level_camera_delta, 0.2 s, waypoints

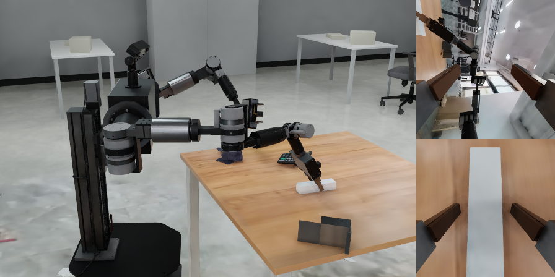R 452 822 1699, 48 87 14, 27 0 -96, 73. L 241 597 1978, 34 -29 -89, 6 -94 33, 74. Base. Head -14 36. Camera 851, 0 34 94, 100 0 0

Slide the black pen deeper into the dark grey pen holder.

R500488500500500500501 L500500500500500500500 B500500500 E501500
